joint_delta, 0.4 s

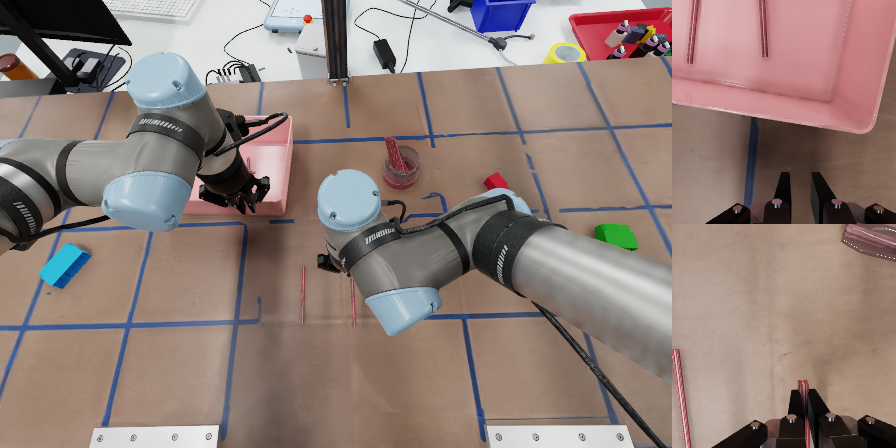R joints 117 -73 114 -132 -91 27, 402 -18 62, 0 0 -100, 1 -100 0, 6. L joints -96 -102 -106 -61 90 -11, 521 189 142, 0 0 -100, 10 -99 0, 15. Camera 221 -17 704, 41 4 -91, -2 -100 -5

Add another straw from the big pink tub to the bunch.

R585607402493499585497 L569388652460500541501
